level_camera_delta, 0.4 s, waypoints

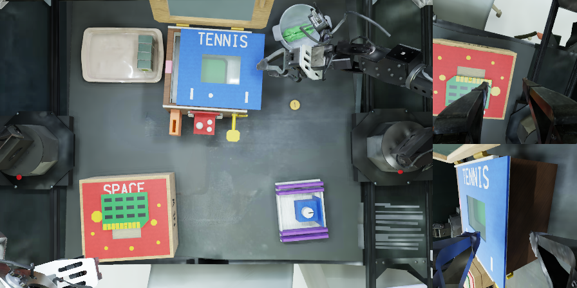R 131 746 195, -83 56 6, 56 83 -1, 56. L -257 604 -229, -2 96 -27, -96 -10 -27, 39. Camera 886, 2 100 3, 100 -2 0

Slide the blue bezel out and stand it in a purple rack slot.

R500506496497501526492 L499499500500500500501
